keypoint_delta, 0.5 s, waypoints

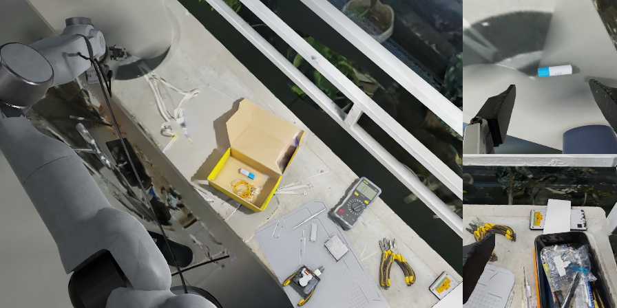R 436 946 -56, 61 56 56, 68 0 -73, 100. L -365 1069 736, -6 86 51, -99 0 -11, 68. Camera 1146, 0 93 36, 100 0 0

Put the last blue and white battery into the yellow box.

L489546534492499499500499505
